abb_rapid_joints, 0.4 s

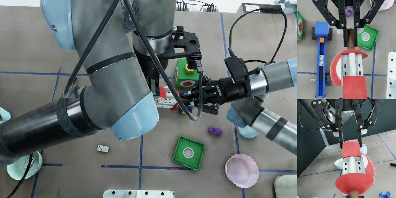R joints 44 -63 77 26 137 38, 395 -135 255, -19 93 -31, 96 10 -27, 16. L joints -36 -157 -96 -53 -124 23, 398 -30 321, -18 -1 -98, -98 -9 18, 34. Camera 195 -22 807, 35 0 -94, 2 -100 1
T_ROB_R: MoveAbsJ [43.5,-62.8,76.5,25.8,137.3,38.0], vmax, fine, tool0;
T_ROB_R: g_MoveTo 16.0;
T_ROB_L: MoveAbsJ [-36.3,-157.1,-95.5,-53.5,-124.3,23.2], vmax, fine, tool0;
T_ROB_L: g_MoveTo 34.4;

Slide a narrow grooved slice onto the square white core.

T_ROB_R: g_MoveTo 0.0;
T_ROB_L: MoveAbsJ [-36.0,-157.5,-94.7,-54.0,-124.1,22.9], vmax, fine, tool0;
T_ROB_L: g_MoveTo 0.0;
